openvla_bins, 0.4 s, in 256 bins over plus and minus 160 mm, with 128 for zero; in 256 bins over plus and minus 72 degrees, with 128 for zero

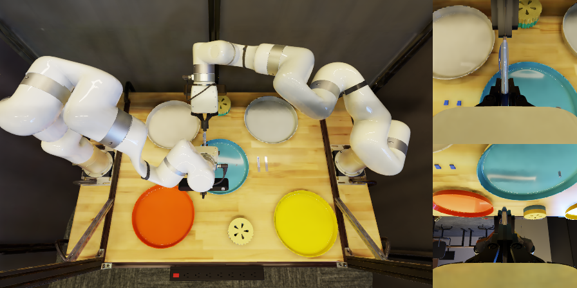R -44 -63 924, 0 96 27, 100 -1 1, 0. L -45 18 942, -1 -28 96, 100 0 1, 10. Camera 1015, 0 -37 -93

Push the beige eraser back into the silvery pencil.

131 121 126 129 128 128 0 128 128 128 128 128 128 11
